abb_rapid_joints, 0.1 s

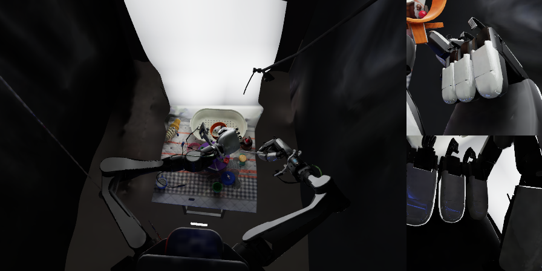R joints -67 -47 76 4 44 18, 454 -276 110, 16 98 -13, -95 18 24, 13, tips 36 90 69, 38 51 74, 22 74 7, 37 72 -7, 50 71 -23. L joints 0 -79 45 76 28 36, 442 -86 241, 45 -7 -89, 42 -86 28, 13, tips 25 -90 76, 25 -50 77, 19 -76 9, 34 -74 0, 49 -77 -18. Camera -94 -8 1162, 52 1 -86, 4 -100 1
T_ROB_R: MoveAbsJ [-67.0,-46.7,75.5,4.5,44.2,18.4], vmax, fine, tool0;
T_ROB_R: g_MoveTo 13.5;
T_ROB_R: Set_thumb [36.1,90.2,68.8];
T_ROB_R: Set_index [38.0,50.5,73.9];
T_ROB_R: Set_middle [21.9,74.2,6.7];
T_ROB_R: Set_ring [37.5,72.2,-6.6];
T_ROB_R: Set_little [49.6,71.5,-22.6];
T_ROB_L: MoveAbsJ [-0.4,-79.5,45.1,75.7,28.1,36.1], vmax, fine, tool0;
T_ROB_L: g_MoveTo 13.3;
T_ROB_L: Set_thumb [25.2,-90.4,76.0];
T_ROB_L: Set_index [25.1,-49.5,77.1];
T_ROB_L: Set_middle [19.0,-75.8,9.0];
T_ROB_L: Set_ring [34.4,-74.2,0.1];
T_ROB_L: Set_little [48.8,-77.2,-18.4];

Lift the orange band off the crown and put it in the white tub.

T_ROB_R: g_MoveTo 0.0;
T_ROB_R: Set_thumb [36.1,90.7,68.9];
T_ROB_R: Set_index [38.0,50.4,73.9];
T_ROB_L: MoveAbsJ [-3.8,-83.7,53.5,75.6,27.1,28.6], vmax, fine, tool0;
T_ROB_L: g_MoveTo 0.0;
T_ROB_L: Set_thumb [25.2,-90.5,76.1];
